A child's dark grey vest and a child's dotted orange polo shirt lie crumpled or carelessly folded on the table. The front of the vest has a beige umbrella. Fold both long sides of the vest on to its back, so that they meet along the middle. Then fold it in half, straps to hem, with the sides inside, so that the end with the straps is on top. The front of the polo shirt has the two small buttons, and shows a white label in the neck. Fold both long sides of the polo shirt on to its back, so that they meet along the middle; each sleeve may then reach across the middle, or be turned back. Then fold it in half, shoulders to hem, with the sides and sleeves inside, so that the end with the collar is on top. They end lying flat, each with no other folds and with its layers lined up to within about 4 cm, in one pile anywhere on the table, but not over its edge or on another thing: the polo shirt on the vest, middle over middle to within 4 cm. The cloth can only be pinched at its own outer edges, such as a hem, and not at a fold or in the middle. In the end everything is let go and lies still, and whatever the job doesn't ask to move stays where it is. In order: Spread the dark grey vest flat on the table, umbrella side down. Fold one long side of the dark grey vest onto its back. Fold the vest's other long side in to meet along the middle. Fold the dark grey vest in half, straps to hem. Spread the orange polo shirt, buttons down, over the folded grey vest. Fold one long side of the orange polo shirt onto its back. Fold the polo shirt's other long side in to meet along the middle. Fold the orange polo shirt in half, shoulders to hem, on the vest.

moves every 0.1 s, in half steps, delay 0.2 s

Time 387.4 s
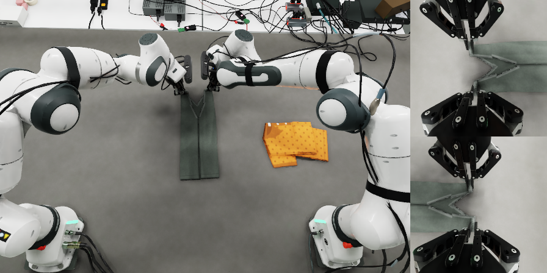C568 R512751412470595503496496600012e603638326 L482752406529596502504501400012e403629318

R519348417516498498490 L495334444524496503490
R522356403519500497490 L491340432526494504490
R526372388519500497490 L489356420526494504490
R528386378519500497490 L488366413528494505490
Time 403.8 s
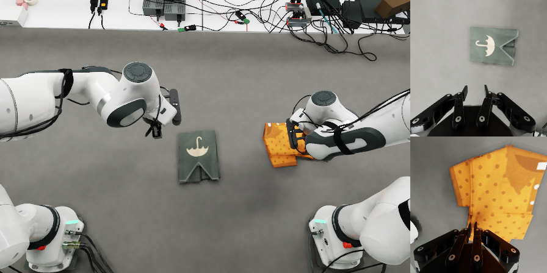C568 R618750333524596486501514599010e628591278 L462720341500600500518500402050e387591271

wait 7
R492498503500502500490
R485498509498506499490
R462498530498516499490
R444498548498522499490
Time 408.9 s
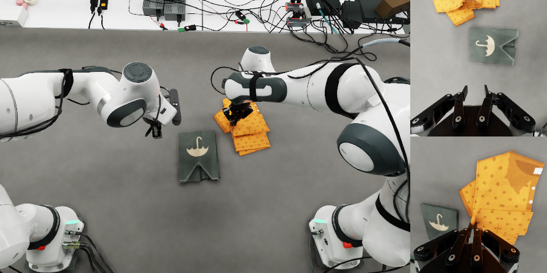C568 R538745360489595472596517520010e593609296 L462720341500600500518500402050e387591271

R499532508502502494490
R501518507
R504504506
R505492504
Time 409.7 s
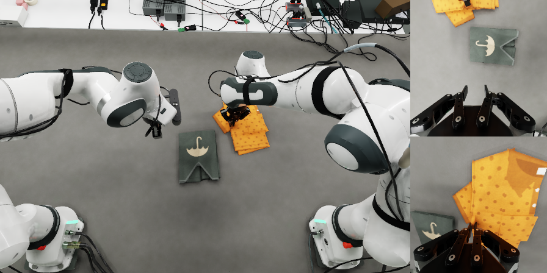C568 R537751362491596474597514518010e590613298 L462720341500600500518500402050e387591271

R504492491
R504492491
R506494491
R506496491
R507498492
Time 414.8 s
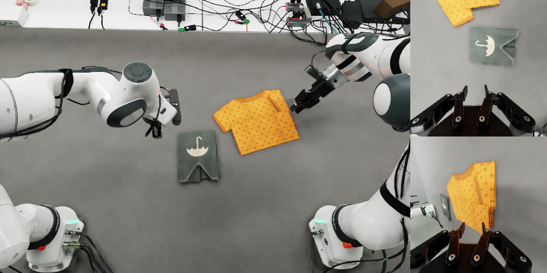C568 R605740376441572464573567514049e624611314 L462720341500600500518500402050e387591271

R513484521500500500500
R514482519
R516482515
R516484515
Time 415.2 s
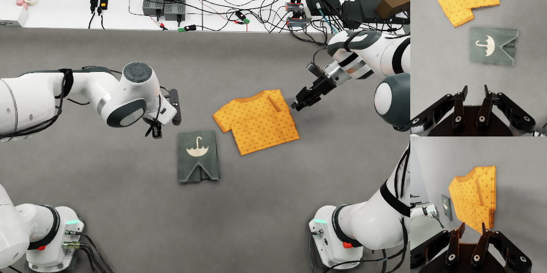C568 R605738377440572464573567514049e625610314 L462720341500600500518500402050e387591271

R514488512
R513494510
R513498510
R514500508
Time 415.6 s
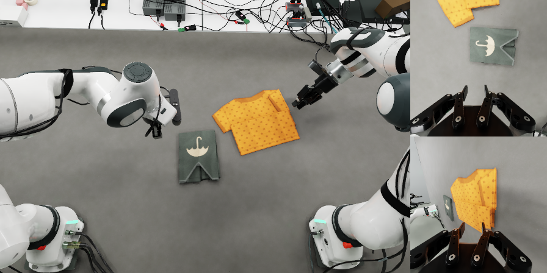C568 R606736378439572465572568514049e625610313 L462720341500600500518500402050e387591271

R514502508
R514502508
R512502507
R509504506
R505506504
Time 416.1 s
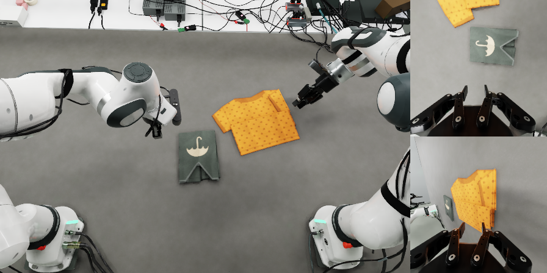C568 R607735379440572465572568514049e625610313 L462720341500600500518500402050e387591271

R499508502
R497510501
R497510501
R499508502
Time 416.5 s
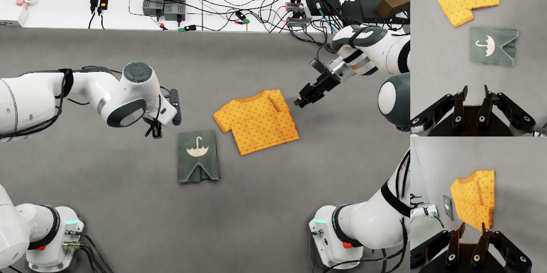C568 R607735379441572465573567514049e626610313 L462720341500600500518500402050e387591271

R501504503
hold
hold
hold
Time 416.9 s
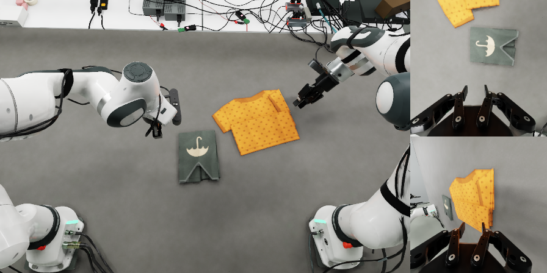C568 R607736379441572464573567514049e626611314 L462720341500600500518500402050e387591271

hold
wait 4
R502480496506492500500 L518504499
R503462493513484499500 L534508496
R500466485524474499500 L561516494498498499500
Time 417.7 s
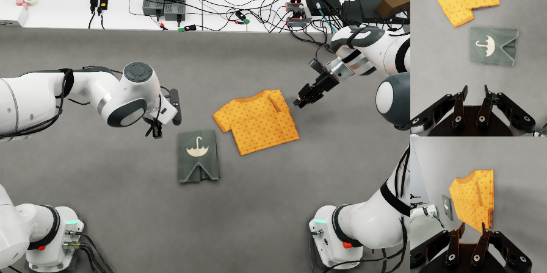C568 R608736379441572464573567514049e626610313 L462720341500600500518500402050e388591271

R495472476532466500500 L581524492
R491484475528472501500 L567522495
R490498466530470499500 L575524496499498497500
R492508462533468498500 L580524496
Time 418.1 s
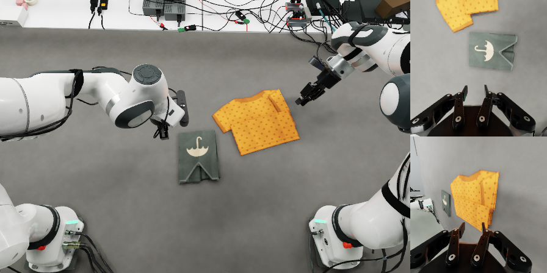C568 R608732379446576463571564530049e626608310 L471722340500600500519500402050e392593274

R494510467529474499500 L564516498
R492508462531472498500 L572518497
R492506460535468499500 L580520496
R495502465530474499500 L564514498
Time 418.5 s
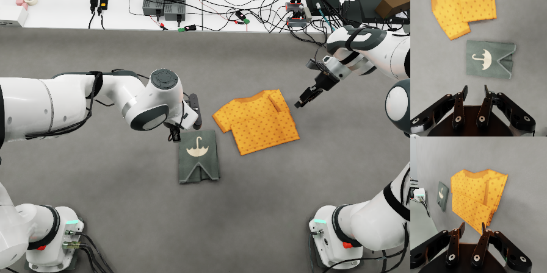C568 R607733376452581466566559546049e625604306 L480725339501600500519500402050e399596277

R492502462530470499500 L572518497501498498500
R492502460535466499500 L577520497
R495502465529472499500 L561514499
R494502463531470498500 L569518500501498498500
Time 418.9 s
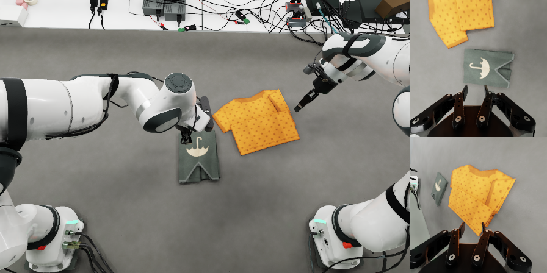C568 R606735374457585470558552563049e625601301 L491728338502600500520500402050e405599280

R493502458531466498500 L575520500
R495502465527472498500 L558514502
R494502461526468495500 L567516499
R494502461528464494500 L574518498502500501500
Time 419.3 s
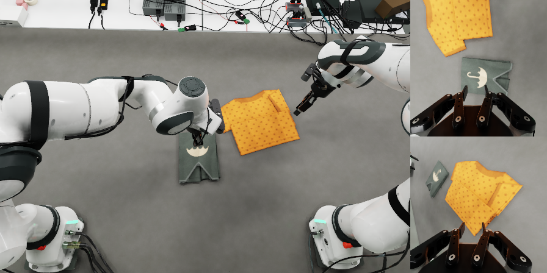C568 R605736371462589475549542576049e625598296 L501730337504600500521499402050e411604282

R496502466523470496500 L558512500
R494502463523466496500 L565516499
R495502459524462495500 L572518499501500503500
R496502466521468496500 L556512501
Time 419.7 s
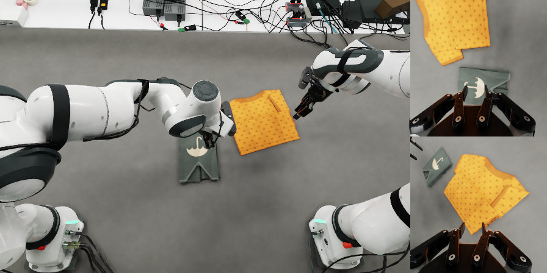C568 R605737368468592478537534586049e625596292 L511733336505600500522499402050e417609284

R494502463524466495500 L566514501502500501500
R494502461525460493500 L573518502
R496500466521468496500 L558512502
R494500463521464496500 L566514501501500503500
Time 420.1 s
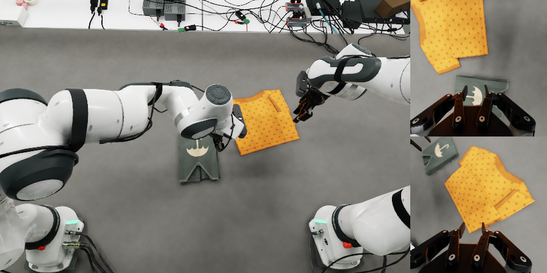C568 R604738365476595481523525594049e625595289 L521736336506600500522499403050e422614286

R494500461524460495500 L575516500
R496500466521468496500 L559512503
R492502460521466496500 L564514502504498502500
R493502458521464496500 L564516502
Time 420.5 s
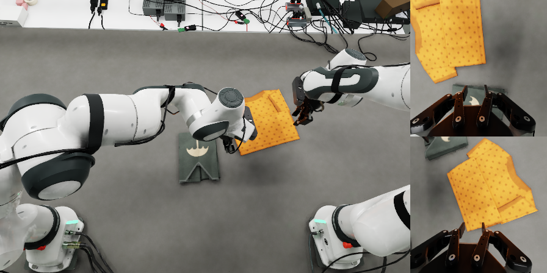C568 R604739362482597486507516598049e626593285 L531738335507600500523498403050e428621287

R494502461520468498500 L555512503
R491504453519470497500 L550512503502500501500
R493504449516472498500 L544510503
R491506449514474497500 L537508504502500501500
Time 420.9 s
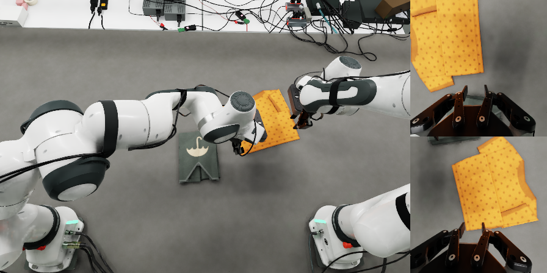C568 R603740359487599491493509599049e626592282 L539741334508600501524499403050e433628288

R492504451513476499500 L533504503
R493502458511480500500 L527502502504500502500
R495500464511484500500 L522500500
R496500466508486501500 L517498500
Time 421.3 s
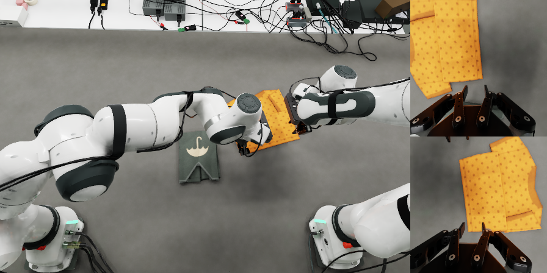C568 R601742354491599494483505598049e627591280 L544743334509600501525498403050e435632288

R494500467508488501500 L514498502503500503500
R495500465508488501500 L512498503
R495498470508490501500 L509496504
R498496473508492501500 L507496503
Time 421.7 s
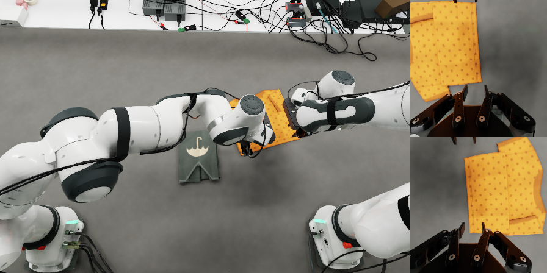C568 R601743352492600495478503598049e627591279 L546744334509600501525498403050e437635288

R498494478506494502500 L503494503
R499492482506496502500 L501494503
R498492484506496502500 L499494502
R498492484506496502500 L499494502
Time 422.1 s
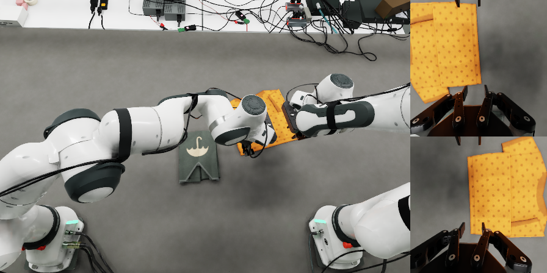C568 R601744351493600495476503597049e627591278 L547744334509600501526498403050e437636288

R498492484 L499494502
R499494487 L499496502
R501494492
R503498499
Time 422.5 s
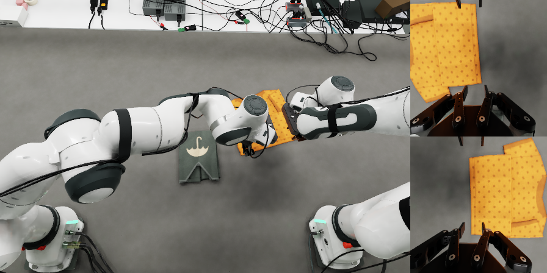C568 R600743349492600497475501597049e628590276 L547743334508600502525499403050e438636288

R505500504 L498502504
R504502506
R502504505
R500504504
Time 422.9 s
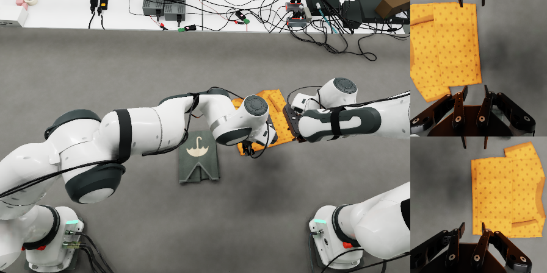C568 R600742348492600498475500597049e629590275 L547743334507600502525500403050e438636288

R500504504
R500504504
R500504504
R500504504
R500504504
R511526505 L514520497499498497500
R522544505498496499500 L526538493499496497500
R524552503 L533546494499494497500
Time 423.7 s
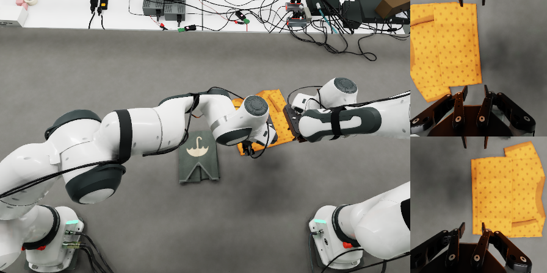C568 R600743348492600498474500597049e629590276 L547743334507600502525500403050e438638288

R523556501 L537550494
R519552501497500501500 L536546497
R516544502 L532538500501496498500
R511536505 L527530502
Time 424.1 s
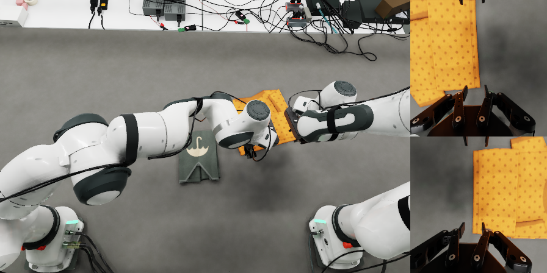C568 R604749348493600498471500596049e626591280 L551750333508600502527500404050e440643288

R509530506499502502500 L523522503
R504526506 L519516501
R500524504 L512514503
R497526503 L507516503
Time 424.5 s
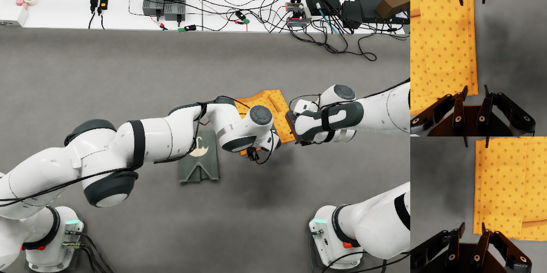C568 R607753348493600497470500595049e623593284 L554754332508600502528500404050e443649287

R495526502 L503518503
R494522504 L503514503
R494518504 L503508503
R494512504 L503502503
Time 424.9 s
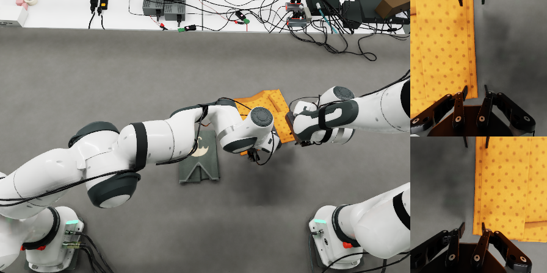C568 R607755348493600497469500595049e622594287 L554757332508600502528500404050e443652287

R493508501 L503500503
R493506501
R493506501500504504460 L503500503500498500460
R495506502499504502460 L502500501500498500460
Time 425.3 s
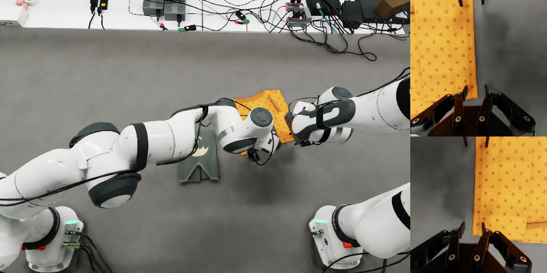C568 R607756348493600497469501595049e621595288 L555757332508600502528500404050e443652288

R497506501499502502460 L502502501500498500460
R500504500500502500468 L500502500500500500467
R500502500500500500483 L500502500500500500483
R500500500500500500488 L500500500500500500489
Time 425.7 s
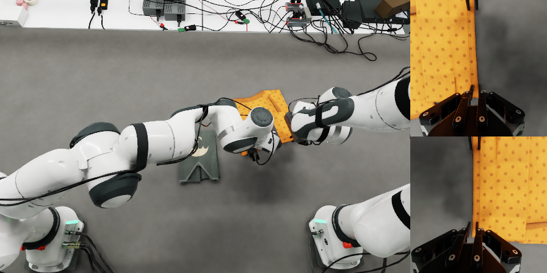C568 R607757348492600497471500596012e621595288 L555757333508600502529500404012e443653288

R500498500500500500488 L500500500500500500489
R500498500500500500488 L500500500500500500489
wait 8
R497484503 L496488505504500502490
R493470506 L494476510507500503490
R485440516500502500490 L486444523519502506490
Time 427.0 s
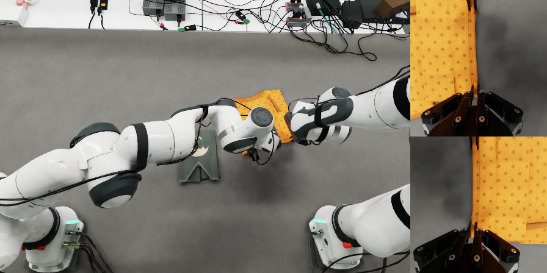C568 R607757349492600497471500596011e621595288 L555757333508600503529500404012e444653287

R478412521 L479416530529504509490
R470384527499506502490 L470386537534504512490
R465366529498506504490 L463368539537504511490
R457356530501506503490 L451358547533504509490
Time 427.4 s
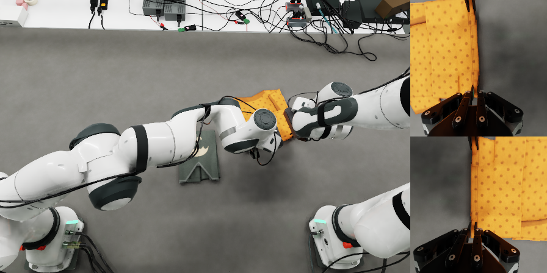C568 R606752353493600498471500596011e623594286 L555752337506599512528510404012e444651286

R460354535501508503490 L436360552526504511490
R462356541504508502490 L425362558520504510490
R464360546503508499490 L421366561516506509490
R465364548503508497490 L421368561514508508490
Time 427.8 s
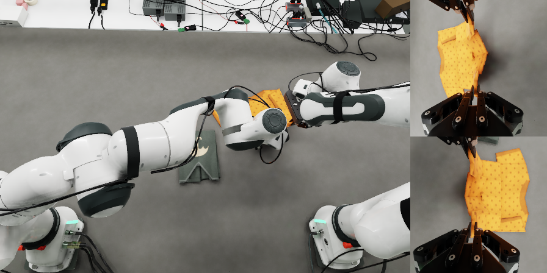C568 R599733359490600499474498596011e630590275 L553733345503595530525528407012e442641281

R463364550504508495490 L423372557514510508490
R462366551504508495490 L423372557511510509490
R464364552504508495490 L424372555511512509490
R466364553504508495490 L425372556511512509490
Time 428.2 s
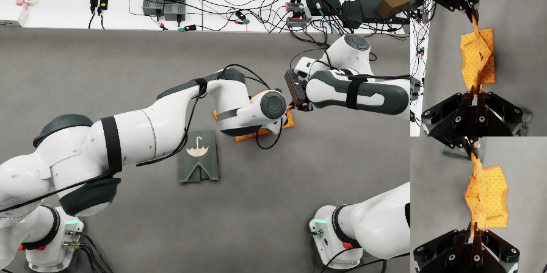C568 R591711369488599502477495597011e634589268 L545710358501591541524539411012e436629281

R469364554505510493490 L427374557511512509490
R468366556505510493490 L427376557511512509490
R468368558507510492490 L426378559514512508490
R465374564509510493490 L427384563516512509490
